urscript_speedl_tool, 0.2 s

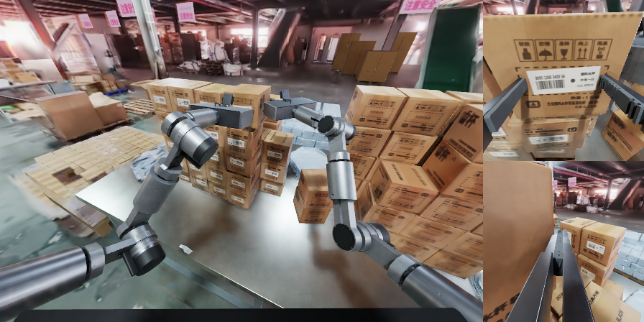R 119 191 694, -35 5 94, 94 -1 35, 0. L -3 192 569, 40 21 89, 91 -1 -41, 77. Base. Head 0 36. Camera 754, 0 58 81, 100 0 0

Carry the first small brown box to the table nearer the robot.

speedl(in_tool([0.000, -0.013, -0.007, 0.09, -0.02, 0.05]), a=5) # right
rq_move(255) # right
speedl(in_tool([0.004, 0.011, 0.001, -0.05, 0.00, 0.05]), a=5) # left
rq_move(44) # left
set_base([0.000, 0.000, 0.00])
set_head([0.00, 0.00])
